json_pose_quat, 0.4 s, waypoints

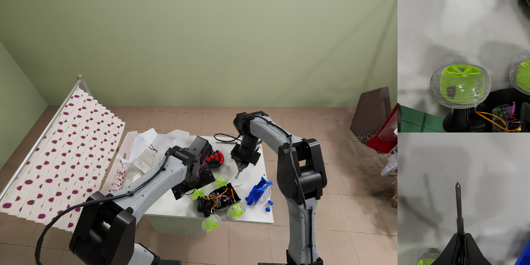R 363 -96 51, -17 9 -98, -50 -87 1, 6. L 256 91 98, 19 -7 -98, 42 -89 15, 97. Camera -84 54 788, 65 3 -76, 3 -100 -1
{"right": {"position": [0.363, -0.096, 0.051], "rotation": [0.021, -0.962, 0.256, 0.093], "gripper": 0.006}, "left": {"position": [0.256, 0.091, 0.098], "rotation": [0.058, 0.969, 0.223, 0.087], "gripper": 0.097}}

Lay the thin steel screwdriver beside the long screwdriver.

{"right": {"position": [0.361, -0.096, 0.057], "rotation": [0.020, -0.961, 0.256, 0.099], "gripper": 0.000}, "left": {"position": [0.256, 0.091, 0.099], "rotation": [0.056, 0.969, 0.226, 0.083], "gripper": 0.098}}
